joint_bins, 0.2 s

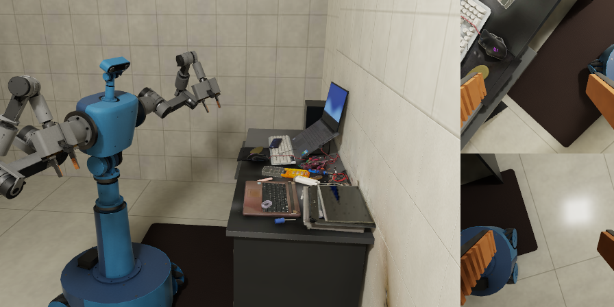R joints -102 0 112 -71 131 29, 263 -492 321, 38 -1 -93, -2 -100 0, 68. L joints -68 5 -115 -110 117 1, 349 494 316, 40 -4 -92, -55 -81 -21, 68. Base. Head 0 32. Camera 1237 -1449 834, -35 87 -34, 93 38 0

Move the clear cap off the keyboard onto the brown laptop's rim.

128 128 128 128 128 128 255 128 128 128 128 128 128 255 136 126 125 128 128
